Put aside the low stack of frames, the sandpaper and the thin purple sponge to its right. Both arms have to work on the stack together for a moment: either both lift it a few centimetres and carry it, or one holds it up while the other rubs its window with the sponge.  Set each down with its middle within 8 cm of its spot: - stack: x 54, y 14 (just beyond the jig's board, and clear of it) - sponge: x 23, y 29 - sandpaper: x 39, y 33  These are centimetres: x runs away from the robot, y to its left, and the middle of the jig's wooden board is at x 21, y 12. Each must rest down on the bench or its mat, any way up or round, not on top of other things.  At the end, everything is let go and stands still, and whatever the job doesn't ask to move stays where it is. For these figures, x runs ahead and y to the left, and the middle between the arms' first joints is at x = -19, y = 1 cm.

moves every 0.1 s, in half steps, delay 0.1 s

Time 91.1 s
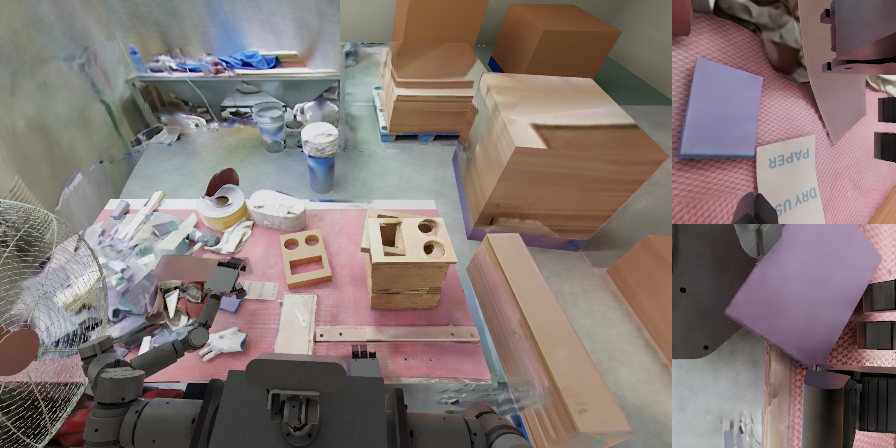C547 R521796339485598511450502414087e570748231 L401775418512599512469492595095e341731315

R500480500500500500516e480480479
R500474500500500500509
R500472500500500500505
R500472498
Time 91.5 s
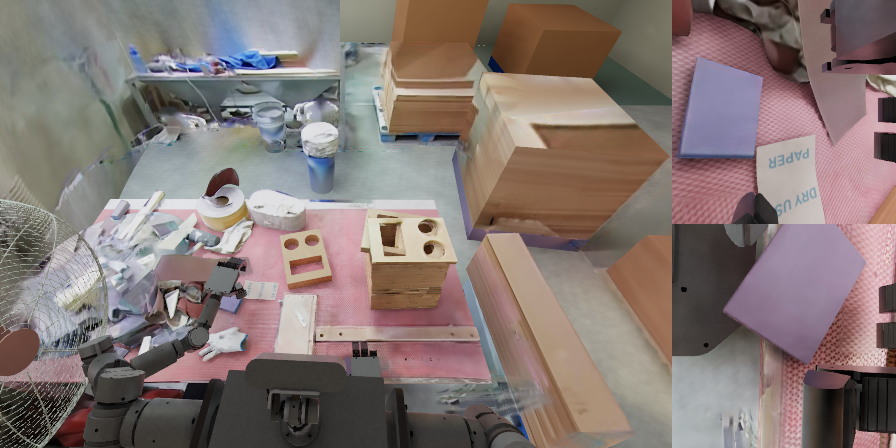C547 R521791339485598511450502413102e568745228 L401775418512599512469492595095e341731315

R500472500
R500472500
R500472500
R500482500
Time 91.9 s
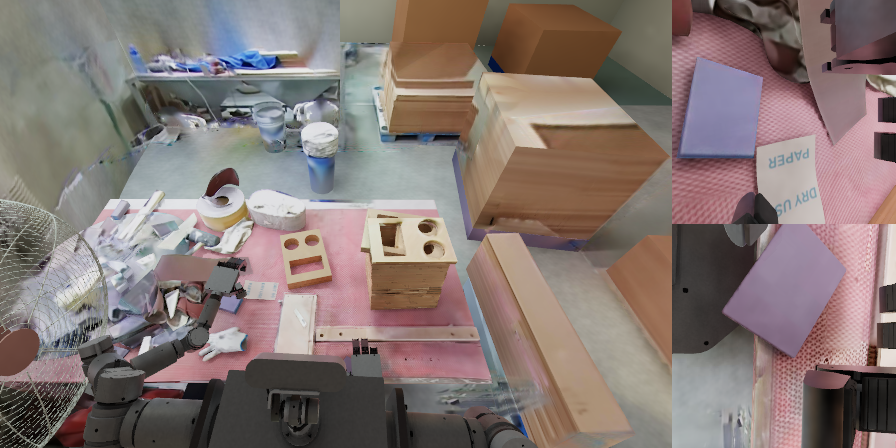C547 R521785339485598511450502413102e566743226 L401775418512599512469492595095e341731315

R500494500
hold
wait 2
R548494530506510497500e508512513
R636474586517530491500e521534537
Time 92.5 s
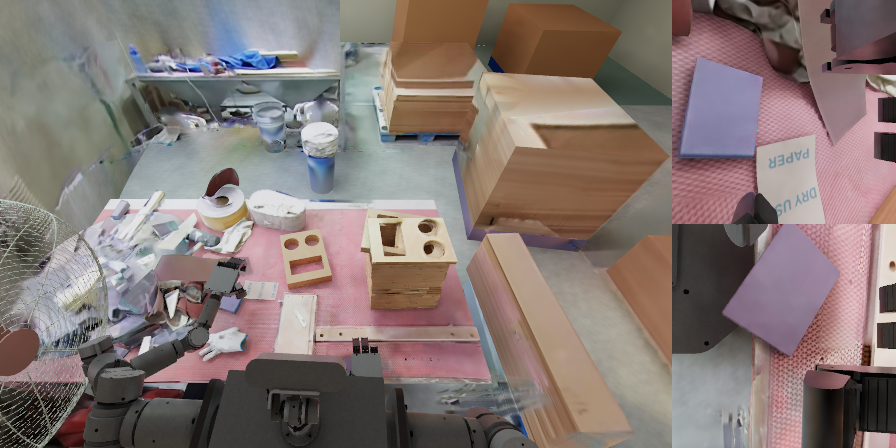C547 R522784340485598512449502414102e566743226 L401775418512599512469492595095e341731315

R656460595518534489500e524538543
R577474548509516494500e512520522
R512494508
hold
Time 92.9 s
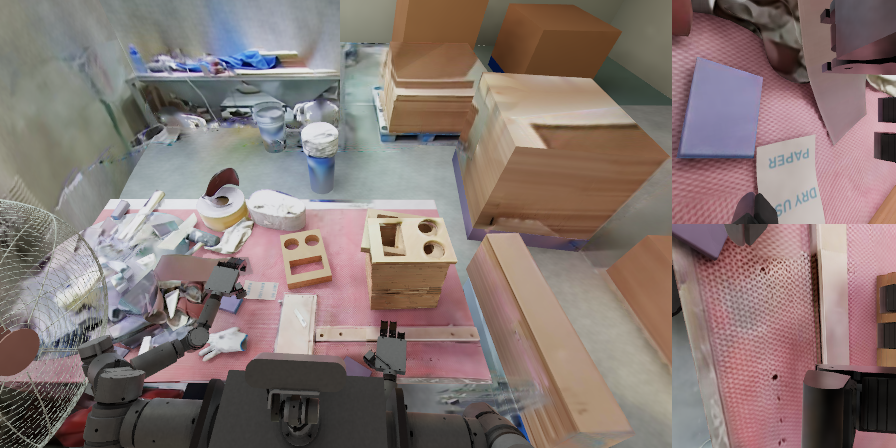C547 R544779354493597522436513424103e569748232 L401775418512599512469492595095e341731315

hold
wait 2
R541490505501514496500e487492496
R623472505504538487500e457478487
R642468498504542485500e451472486
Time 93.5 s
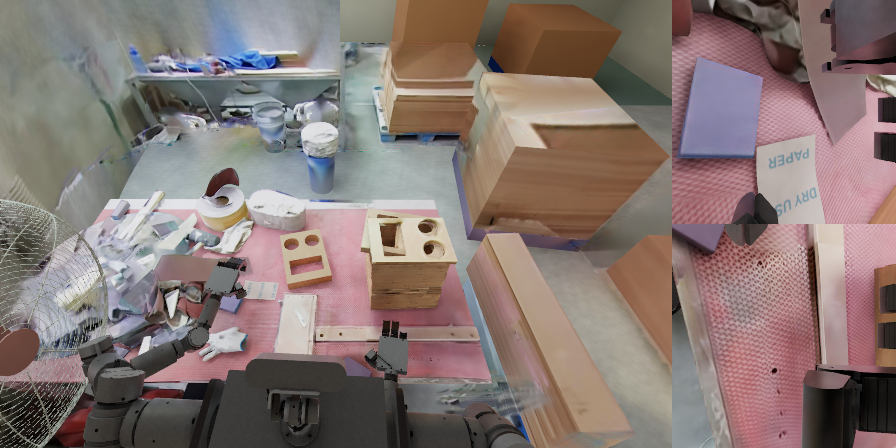C547 R555776354500597524428517432103e566747231 L401775418512599512469492595095e341731315

R572484494501522492500e474484492
R514498498
hold
hold
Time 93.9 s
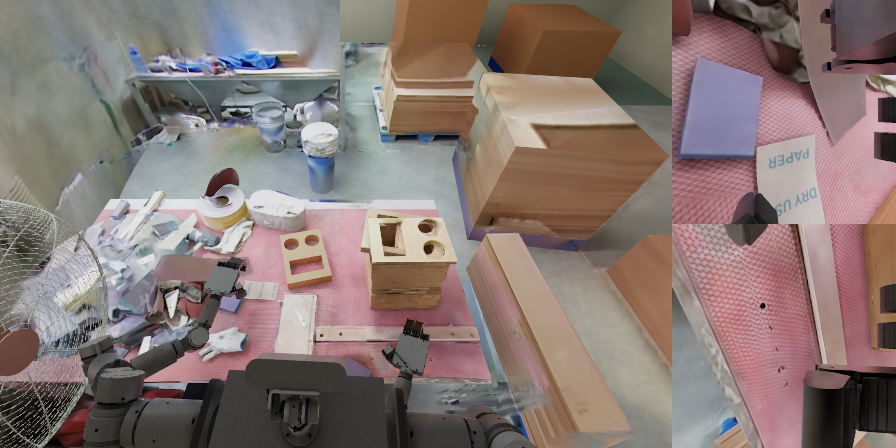C547 R565774354506597524422520440103e562744229 L401775418512599512469492595095e341731315

hold
L548510482498512500500e511508504
L669530433494540501500e541526515
L793538365494572503500e578542529
L698520401496550501500e554526519
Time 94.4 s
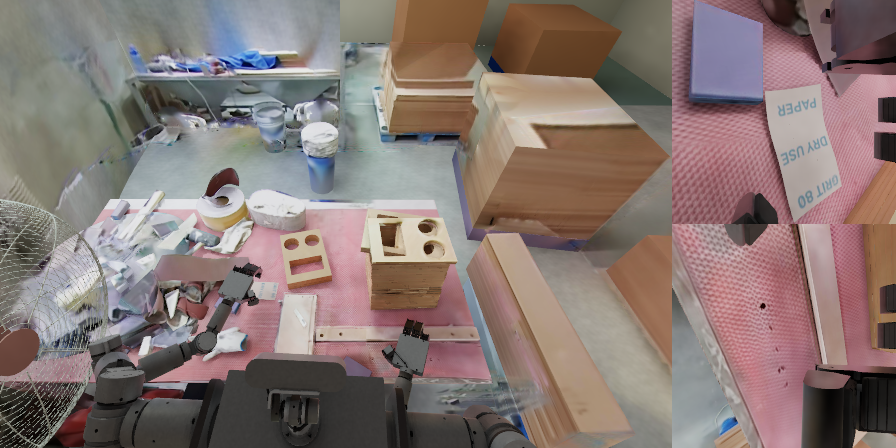C547 R565774354506597524422520440103e562744229 L434781404513599505496496600095e348735318

L694502378500554502500e558524518
L732494328507568505500e577526523
L690486342506558501500e566520519
L570490437504524499500e526506508
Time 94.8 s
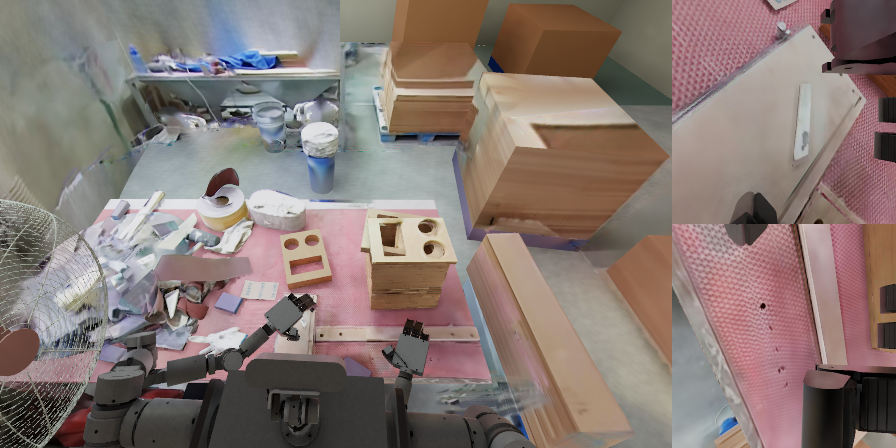C547 R565774354506597524422520440103e562744229 L471781377512599502533494594096e360740322

L513498492
L500500502
hold
hold
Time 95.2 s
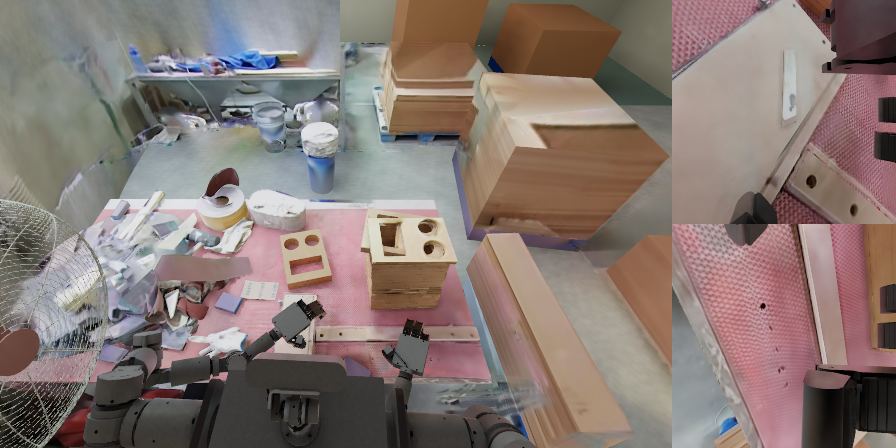C547 R565774354506597524422520440103e562744229 L475780374513599502538493592096e365741322

L518506487498502500500e514508498
L567522454492510501500e549524492
L625532412486520500500e591538484
L662526377482528499500e617540474
L666510366483530497500e622532467
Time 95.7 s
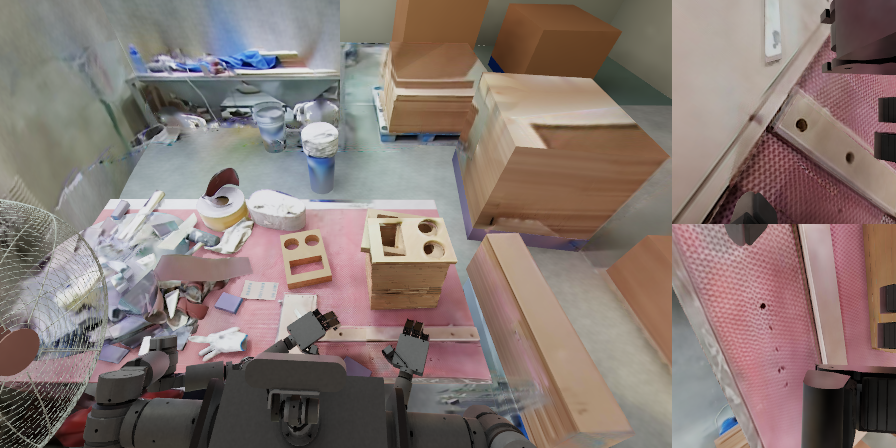C547 R565774354506597524422520440103e562744229 L493785362511599495547499588096e375745320

L642494380487524494500e608520467
L592488419491516495500e571508476
L535492468496506499500e529502489
L507498495
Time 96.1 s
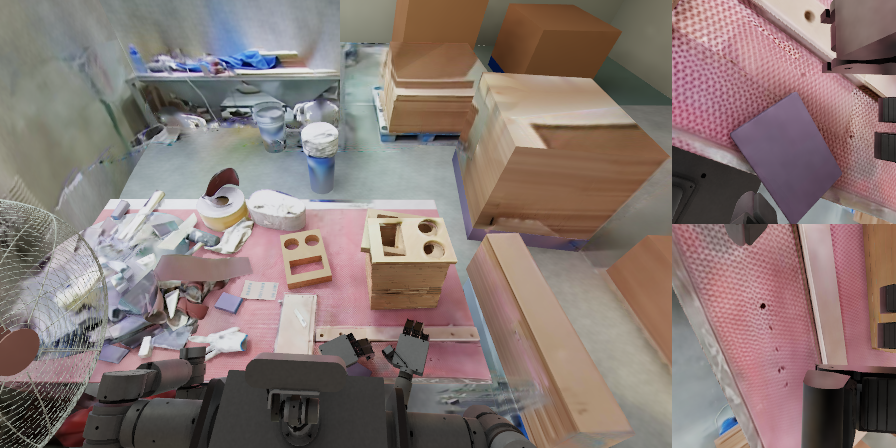C547 R565774354506597524422520440103e562744229 L518785341512598484560505579096e394750315

hold
hold
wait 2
L500512500504498501500
L502524498507498505500
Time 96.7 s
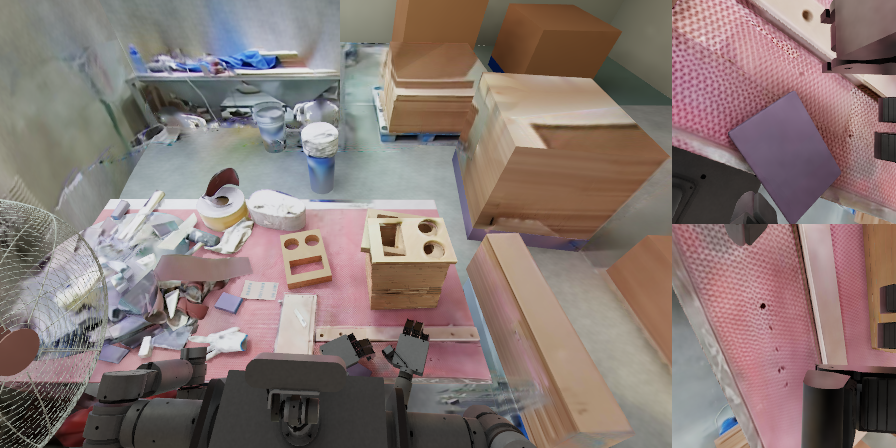C547 R565774354506597524422520440103e562744229 L518785341512598485560505580096e395750314

L502528498507496507500
L501526496507496505500
L503528495507496505500
L504528497507496505500
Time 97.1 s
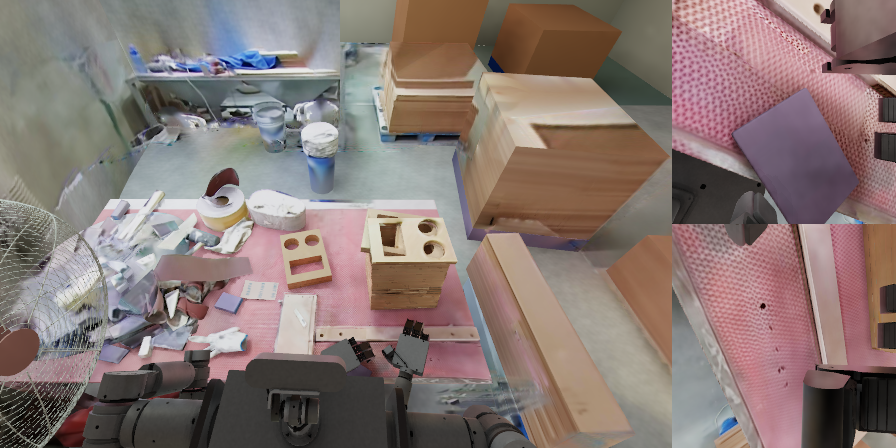C547 R565774354506597524422520440103e562744229 L518792340508599491557503582096e397750312

L503524495507496503500
L502518498
L500516500
L500512500
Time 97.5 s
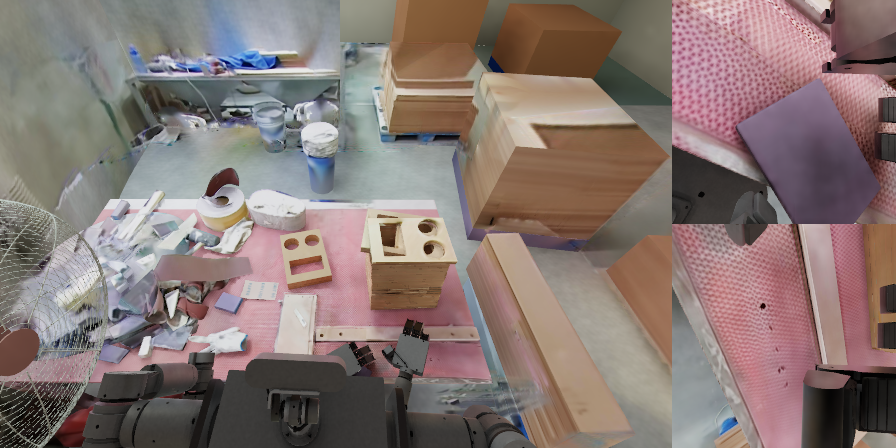C547 R565774354506597524422520440103e562744229 L518797339507600493556502583096e399750311

L500510500
L495508495500500500496
L492508487
L494506491500500500483
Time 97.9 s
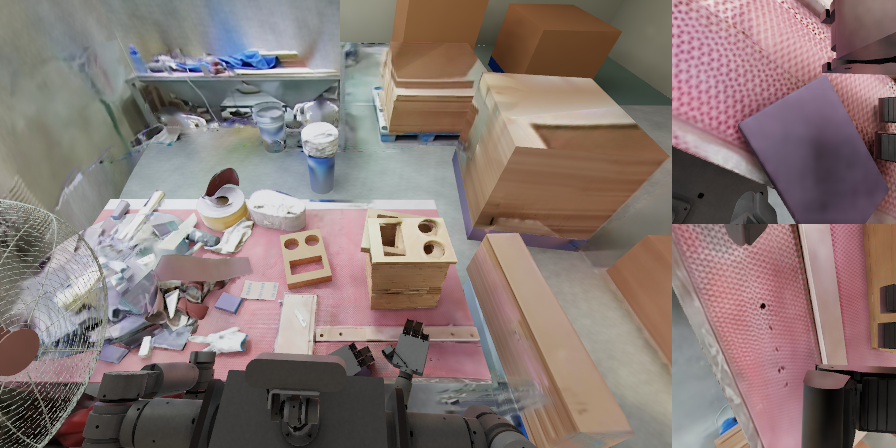C547 R565774354506597524422520440103e562744229 L518798339507600494555501583095e400750312

L497504496500500500487
L500502500500502502490
L500502500500500500485
hold
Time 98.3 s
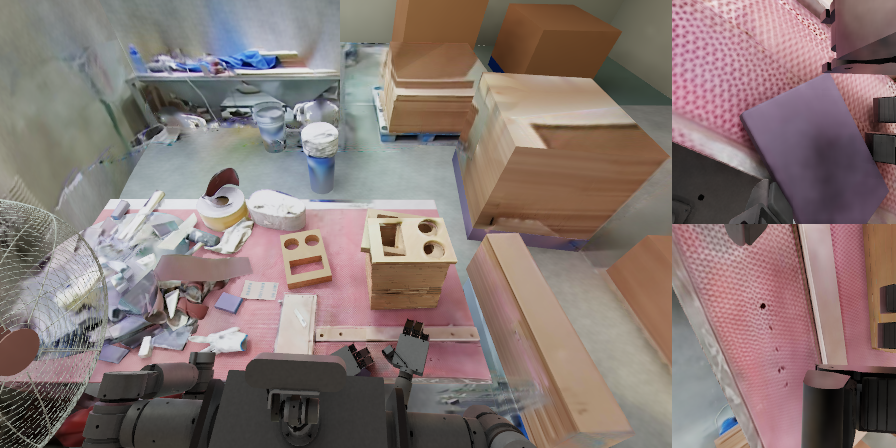C547 R565774354506597524422520440103e562744229 L518797339507600495556500583068e399750311

L500502500500500500509
L500502500500502502505
L498502498500500502507
L498502498498500500507
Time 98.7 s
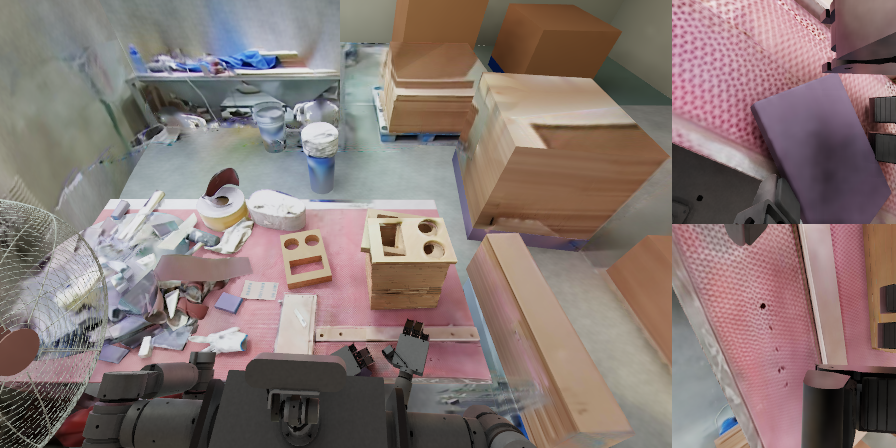C547 R565774354506597524422520440103e562744229 L518797339507600496556500583067e399750311

L500502498498500500507
L500502500500500500505
L500502498500500500505
L498504498500500500506
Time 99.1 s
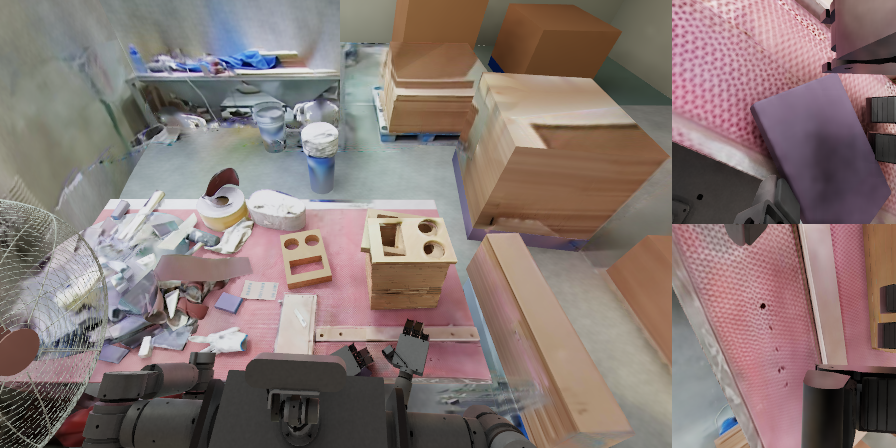C547 R565774354506597524422520440103e562744229 L518797339507600495556500583067e399750311

L498504498500500500505
hold
L500502500498500500495
hold
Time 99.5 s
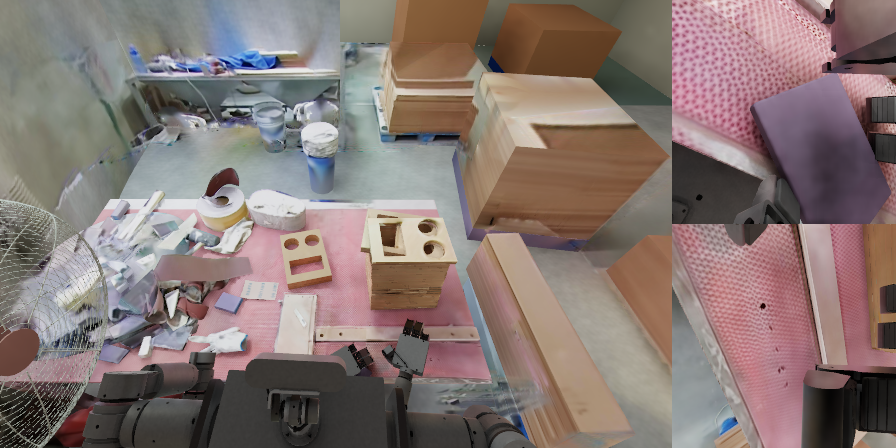C547 R565774354506597524422520440103e562744229 L518797339507600495555500583060e399750311

L500502498500500502506
L498502498500502502505
L498502498498502500505
L500504500500500500506
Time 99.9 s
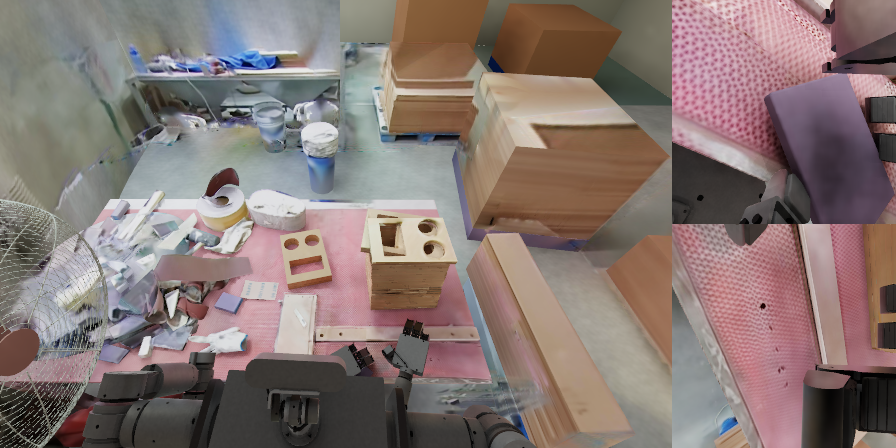C547 R565774354506597524422520440103e562744229 L518797339507600495556500583059e399751311

L500492500500500500506
L500478498500500500506
L498476498498500500506
L500472498
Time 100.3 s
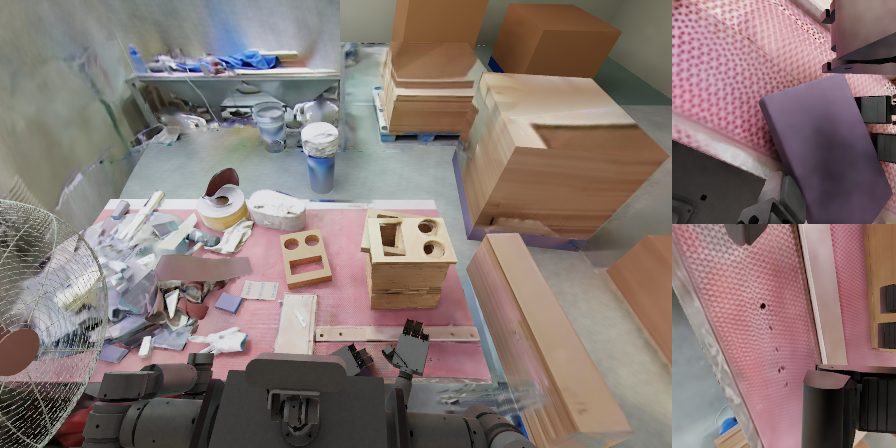C547 R565774354506597524422520440103e562744229 L517795338506600495556501583058e398751310

L500472498498500500505
L502472498498500500506
L500474498498500498507
L500476498498500498506
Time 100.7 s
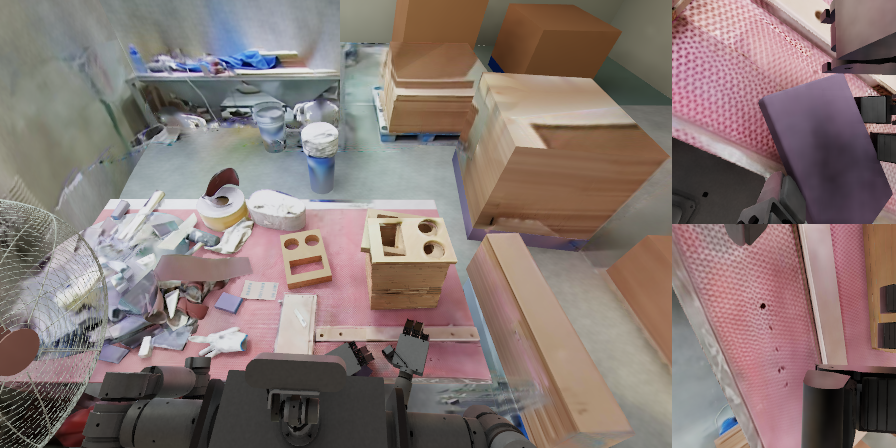C547 R565774354506597524422520440103e562744229 L517789338505600495556501583058e397752308

L500476500500500500505
L502474498500500498506
L502472498498500498506
L500472500498500500505
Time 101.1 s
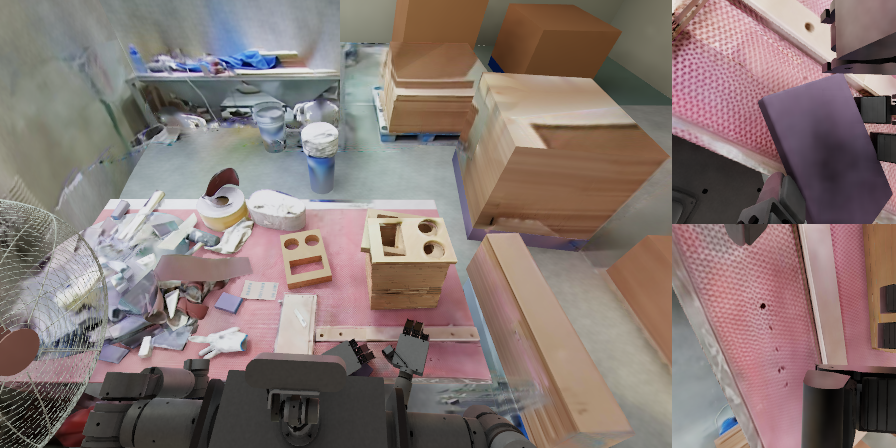C547 R565774354506597524422520440103e562744229 L517784338506600495556501583058e397753306

L500482498498500500506
L502494498500500500507
L500498500500500500506
L500500500500500498506
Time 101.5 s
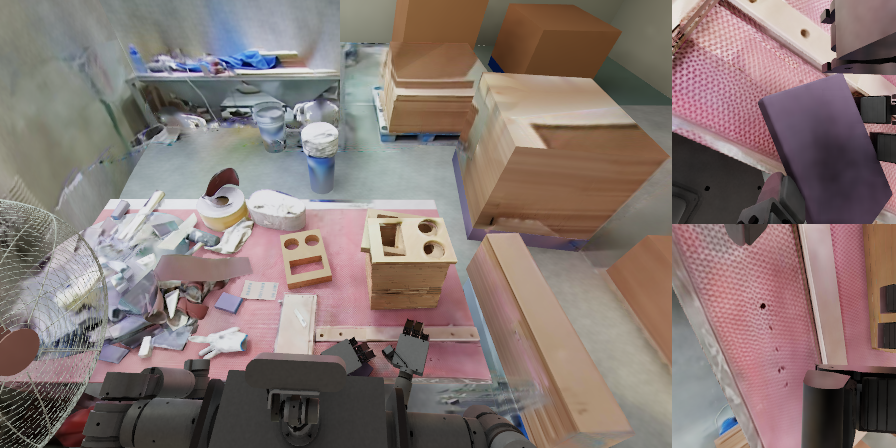C547 R565774354506597524422520440103e562744229 L517781338505600494556502583058e397753306

L500500500500500500506
L500500500500500502506
L500502500498498500506
L500500500500500500506
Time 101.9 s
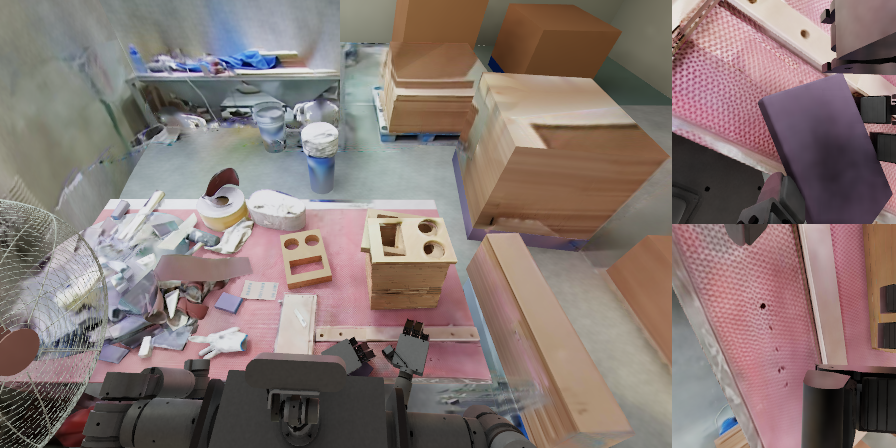C547 R565774354506597524422520440103e562744229 L517781338505600494556502583058e397753306

L500500500500500500507
L500500500500500500507
L500500500500500500506
L498498502500500498506e497502496
L496492511497496494507e494504491
L492484524492492491507e491506485
